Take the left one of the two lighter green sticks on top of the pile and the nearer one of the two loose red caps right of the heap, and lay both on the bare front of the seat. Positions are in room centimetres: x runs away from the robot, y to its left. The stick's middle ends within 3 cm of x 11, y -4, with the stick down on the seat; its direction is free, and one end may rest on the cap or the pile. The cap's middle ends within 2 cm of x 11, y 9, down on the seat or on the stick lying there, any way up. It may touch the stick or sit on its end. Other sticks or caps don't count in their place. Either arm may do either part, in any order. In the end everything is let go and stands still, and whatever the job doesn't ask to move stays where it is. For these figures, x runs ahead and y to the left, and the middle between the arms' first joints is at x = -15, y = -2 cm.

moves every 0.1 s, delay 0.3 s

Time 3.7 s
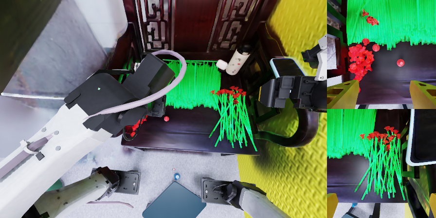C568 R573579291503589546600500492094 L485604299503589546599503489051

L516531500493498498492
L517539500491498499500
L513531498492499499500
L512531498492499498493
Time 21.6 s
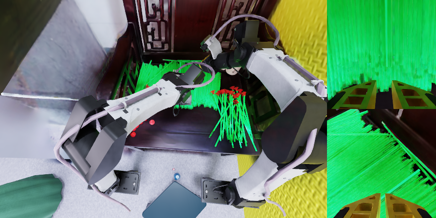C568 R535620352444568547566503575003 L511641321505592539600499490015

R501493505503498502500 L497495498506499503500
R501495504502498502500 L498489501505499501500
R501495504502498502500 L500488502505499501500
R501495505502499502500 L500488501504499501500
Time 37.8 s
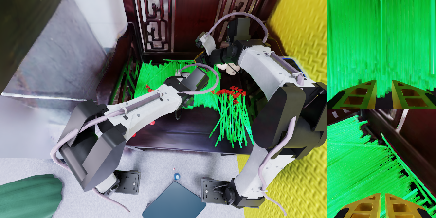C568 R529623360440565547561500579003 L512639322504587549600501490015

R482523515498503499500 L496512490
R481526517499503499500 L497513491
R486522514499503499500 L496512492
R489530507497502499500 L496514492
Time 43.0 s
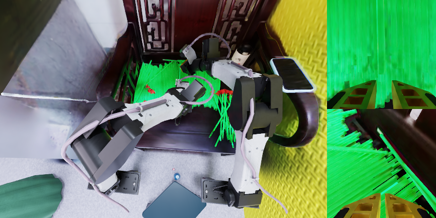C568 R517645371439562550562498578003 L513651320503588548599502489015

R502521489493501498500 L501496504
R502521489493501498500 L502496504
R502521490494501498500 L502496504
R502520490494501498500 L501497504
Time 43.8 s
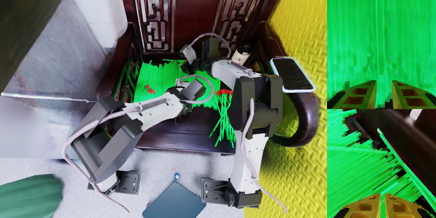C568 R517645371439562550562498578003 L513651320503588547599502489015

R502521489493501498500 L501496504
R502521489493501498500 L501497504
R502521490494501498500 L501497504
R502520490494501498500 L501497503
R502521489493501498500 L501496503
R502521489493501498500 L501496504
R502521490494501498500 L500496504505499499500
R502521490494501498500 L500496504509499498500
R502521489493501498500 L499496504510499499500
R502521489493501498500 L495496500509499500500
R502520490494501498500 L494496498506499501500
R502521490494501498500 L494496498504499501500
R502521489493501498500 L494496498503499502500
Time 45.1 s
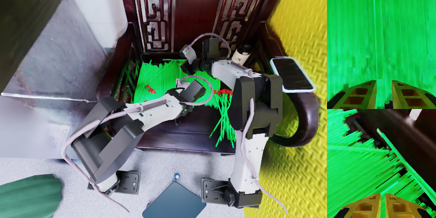C568 R517645371439561550562497578003 L514651321506586551599500489015

R502521489493501498500 L494496498503499502500
R502521490494501498500 L494496498503499502500
R502521490494501498500 L494496498503499502500
R502521489493501498500 L494496498503499502500
R502521489493501498500 L494496498503499502500
R502521489493501498500 L494496498503499502500
R502521490494501498500 L494496498503499502500
R502520490494501498500 L494497498503499501500
R502521489493501498500 L495496498
R502521489493501498500 L497497498
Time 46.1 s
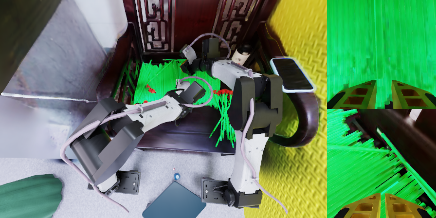C568 R517645371439561550562497578003 L514651321506584553599500489015

R502520490494501498500 L499497498
R502520490494501498500 L499497498
R502521490493501498500 L500497498
R502521489493501498500 L500497498
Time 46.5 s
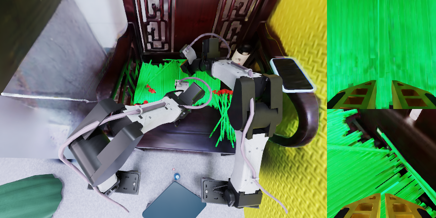C568 R517645371439561550562498578003 L513651321504583555599501490015

R502520490494501498500 L500497498
R502521490494501498500 L500497498
R502521490493501498500 L500497498
R502521489493501498500 L500497498
R502520490494501498500 L500498498
R502521490494501498500 L501499498
R502521490493501498500 L502500498
R502521489493501498500 L502500498
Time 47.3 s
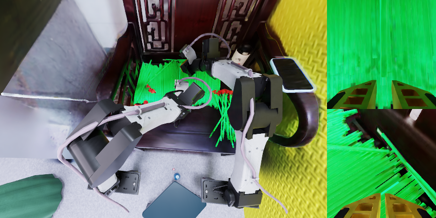C568 R517645371439561550562498578003 L512650321504583556600502490015

R502520490494501498500 L502500498
R502521490494501498500 L502501499
R502521490493501498500 L502503499
R502521489493501498500 L502503499
R502520490494501498500 L501503499
R502521490494501498500 L501503499
R502521490493501498500 L501503499
R502521489493501498500 L502502499
R502520490494501498500 L501503499
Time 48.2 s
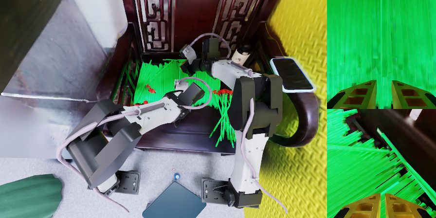C568 R517645371439561550562498578003 L512650321504583556600502490015

R502521490494501498500 L501502499
R502521490493501498500 L502502499
R502521489493501498500 L501502499
R502520490494501498500 L501502499
R502521490494501498500 L501502499
R502521490493501498500 L501502499
R502521489493501498500 L501502499
R502520490494501498500 L501502499
R502520490494501498500 L502502499
R502521490493501498500 L501502499
R502521489493501498500 L501502499
R502520490494501498500 L501502499
R502520490494501498500 L501502499
R502521490493501498500 L501502499
R502521489493501498500 L501502499
R502520490494501498500 L501502499
R502520490494501498500 L501502499
R502521490493501498500
R502521489493501498500
R502520490494501498500
R502520490494501498500 L500501500500500501485
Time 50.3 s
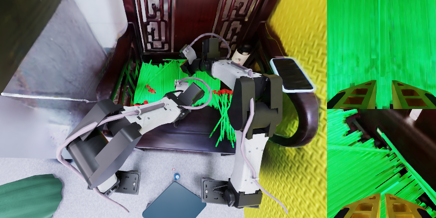C568 R517645371439561550562498578003 L512650321505583556599501490015

R502521490493501498500 L500501500500500501485
R502521489493501498500
R502520490494501498500
R502521490494501498500
R502521490493501498500
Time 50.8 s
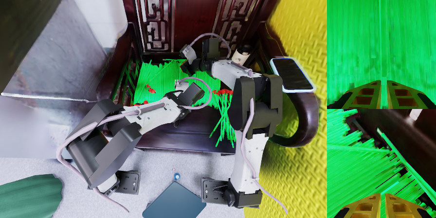C568 R517645371439561550562498578003 L512650321505583556599501490004

R502521489493501498500
R502520490494501498500
R502521490494501498500
R502521490493501498500
R502521489493501498500
R502520490494501498500
R502521490494501498500
R502521490493501498500 L500501497500499500496
R502521489493501498500 L500501495
R502520490494501498500 L499501493
R502521490494501498500 L498501490
R502521490493501498500 L498501488
R502521489493501498500 L498501488
R502520490494501498500 L498500490
R502520490494501498500 L498500491
R502521490493501498500 L498500491
R502521489493501498500 L498500491
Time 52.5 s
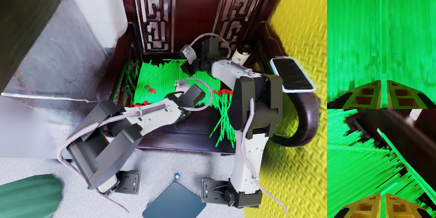C568 R517645371439561550562498578003 L512650321504582557600502491004

R502521490494501498500 L498500491
R502520490494501498500 L498500491
R502521490493501498500 L498500491
R502521489493501498500 L498500493
R502520490494501498500 L499500496
R502521490494501498500 L500500498
R502521490493501498500
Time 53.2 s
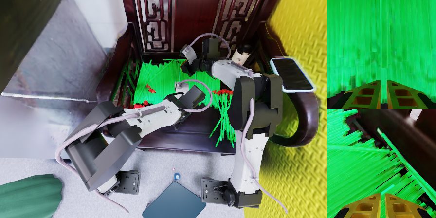C568 R517645371439561550562498578003 L512650319503582556600502491004

R502521489493501498500
R502521490494501498500
R502521490494501498500
R502521490493501498500
R502521489493501498500 L499500495
R502520490494501498500 L499500492
R502521490494502498500 L499500485
R502521490494502498500 L500500480
R503521490493502498500 L500500471
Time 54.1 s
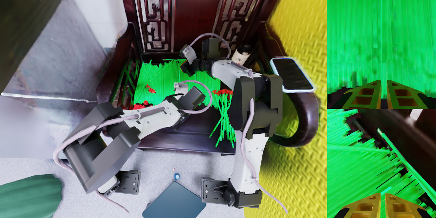C568 R517645371439561550562498578003 L512650318504583556600502491004

R502521489493501497500 L499499465
R503521490493501497500 L499499461
R503520491494501497500 L499498461
R502520491494501497500 L500498462
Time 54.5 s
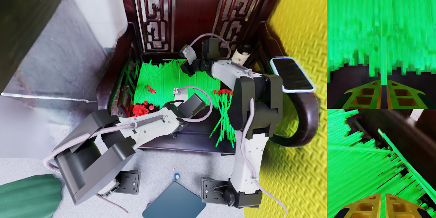C568 R517645370439561550562498578003 L510651308504583556600502491004

R503520491494502497500 L500497463
R503520491494502497500 L500497464
R503520491494502497500 L500496463
R503520491494502497500 L500496464502498498496
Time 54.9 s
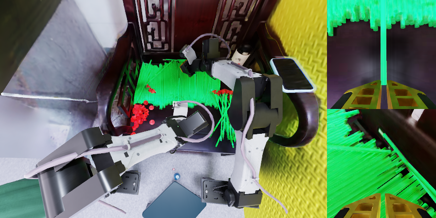C568 R517645370438561550562498579003 L509651296503583555600503490004

R503521491494502497500 L500496464502497498496
R503521491494502497500 L501496465502497498496
R503521491494502497500 L501496467502497497496
R503521490493502497500 L501496479503497497496
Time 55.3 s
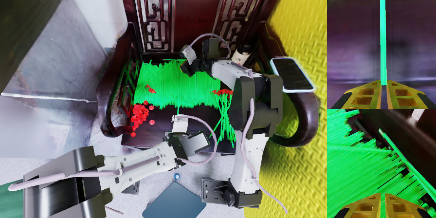C568 R517645370438561550562499579003 L508650281503584555599504489004

R503521490493502497500 L501496483503496497496
R503520491494502497500 L501496485503497498496
R503520491494502497500 L501495490503497498496
R503520491494502497500 L502495494503497497496
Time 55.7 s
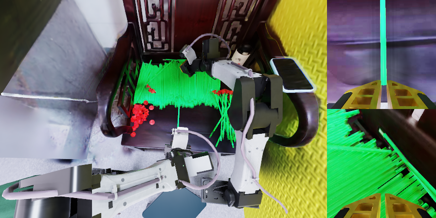C568 R517645370438561550562499579003 L508650270503584554599503489004

R503520491494502497500 L501495495503497498496
R503520491494502497500 L501499497504498498496
R503521491494502497500 L502502500505498498496
R503521491494502497500 L501504503506499499496
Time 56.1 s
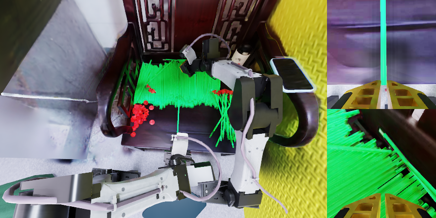C568 R517645370438561550562499579003 L507650265503584554600503491004

R503521491494502497500 L504506504506499499496
R503521491494502497500 L503507505506499500496
R503521491493502497500 L502508505506499501496
R503521491493502497500 L501507505506499501496
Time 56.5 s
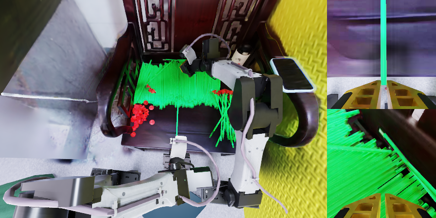C568 R517645370438561550562499579003 L507651263503583555600502492004

R503520491494502497500 L502506505505500500496
R503520491494502497500 L502504505505500500496
R503520491494502497500 L502502505504500501496
R503520491494502497500 L503501505504500501496
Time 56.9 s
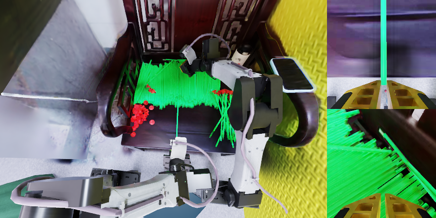C568 R517645370438561550562499579003 L507653263503582557600501492005

R503520491494502497500 L503501505504500501496
R503521491494502497500 L503501505504500501496
R503521491494502497500 L503501505504500501496
R503521491494502497500 L503502505504500501496
R503521491494502497500 L503502504503500501496
R503521491493502497500 L503500504
R503521491494502497500 L504499503
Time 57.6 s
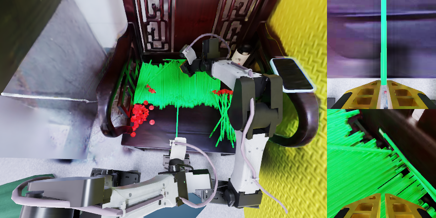C568 R517645370438561550562499579003 L506654263504581558600501492005

R503520491494502497500 L504499503
R503521491494502497500 L504499503
R503521491494502497500 L504499503
R503521491494502497500 L504499503
R503521491493502497500 L504499503
R503521491493502497500 L504499503
R503520492494502497500 L504499503
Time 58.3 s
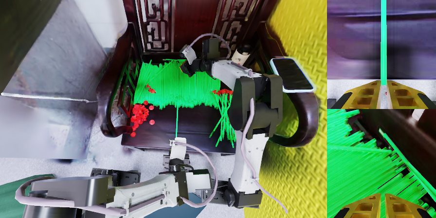C568 R517645370438561550562499579003 L506654263503581559600502492005

R503520491494502497500 L504499502
R503520492494502497500 L504499501
R503520491494502497500 L504499501
R502506496494502497500 L504499501500500499521
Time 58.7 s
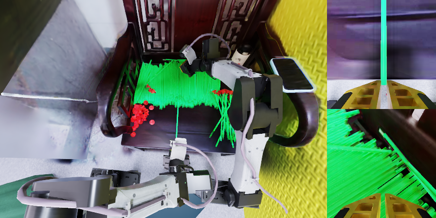C568 R517645370438561550562499579003 L506654263503580560600503491005

R502492500494502497500 L504499501500500499521
R501489502495502497500 L504499501500500499514
R501475507 L503499501
R500461510 L503499501
